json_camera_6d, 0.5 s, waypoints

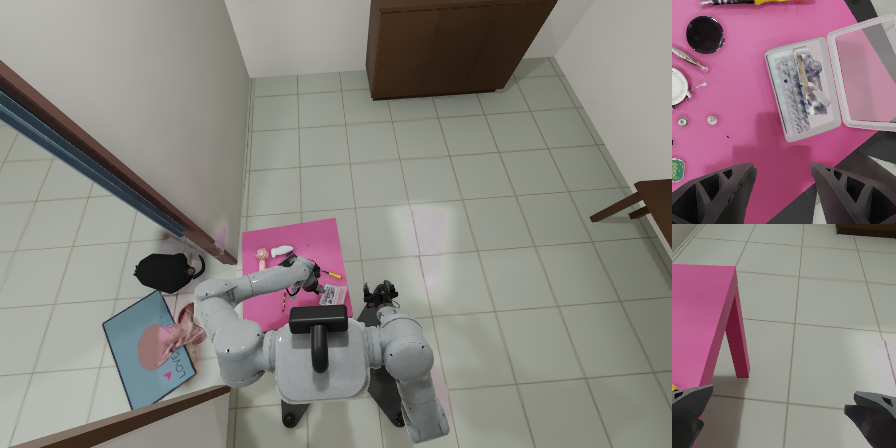R 184 276 1286, -11 -49 86, 99 -16 3, 79. L -98 306 1303, 17 48 86, 85 37 -37, 31. Camera 1475, -2 -40 -92
{"right": {"position": [0.184, 0.276, 1.286], "rotation": [-0.119, -0.855, -0.504, 0.987, -0.157, 0.032], "gripper": 0.079}, "left": {"position": [-0.098, 0.306, 1.303], "rotation": [0.498, -0.796, 0.343, 0.851, 0.371, -0.372], "gripper": 0.031}}

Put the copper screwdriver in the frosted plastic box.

{"right": {"position": [0.184, 0.276, 1.286], "rotation": [-0.119, -0.855, -0.504, 0.987, -0.157, 0.032], "gripper": 0.079}, "left": {"position": [-0.235, 0.346, 1.365], "rotation": [0.893, -0.423, 0.157, 0.449, 0.801, -0.395], "gripper": 0.030}}
